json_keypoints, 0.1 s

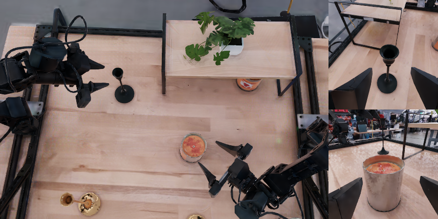R -78 -125 83, 61 78 -15, 79 -62 0, 79. L 117 200 174, 27 -78 -56, -95 -32 0, 53. Camera -263 0 999, 33 2 -94, 5 -100 0
{"right": {"points": [-151.6, -218.2, 101.3, -116.9, -94.5, 83.1, -39.2, -155.7, 83.5]}, "left": {"points": [84.5, 294.1, 241.4, 82.0, 188.3, 174.0, 151.3, 212.0, 174.1]}}

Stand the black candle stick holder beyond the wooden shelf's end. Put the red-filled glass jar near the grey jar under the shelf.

{"right": {"points": [-150.0, -210.7, 100.3, -116.4, -86.3, 83.8, -37.6, -147.5, 84.5]}, "left": {"points": [78.6, 294.6, 232.8, 80.2, 189.1, 164.9, 148.1, 215.4, 164.7]}}
